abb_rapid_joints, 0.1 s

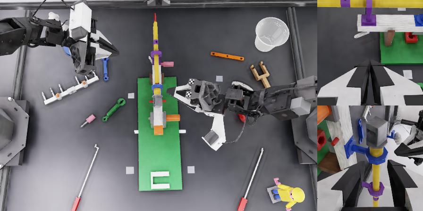R joints -6 6 54 16 -39 -106, 82 -39 125, 25 90 -35, -1 37 93, 26. L joints 46 -1 47 -91 35 120, 192 118 124, 2 -82 -58, -100 -3 1, 0. Camera -156 -7 800, 29 1 -96, -1 -100 -1
T_ROB_R: MoveAbsJ [-6.2,5.9,53.6,15.5,-39.3,-105.5], vmax, fine, tool0;
T_ROB_R: g_MoveTo 25.8;
T_ROB_L: MoveAbsJ [45.6,-1.3,46.8,-90.8,35.4,120.0], vmax, fine, tool0;
T_ROB_L: g_MoveTo 0.0;

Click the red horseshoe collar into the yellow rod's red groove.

T_ROB_R: MoveAbsJ [-5.7,5.3,54.2,15.4,-39.4,-105.4], vmax, fine, tool0;
T_ROB_R: g_MoveTo 26.8;
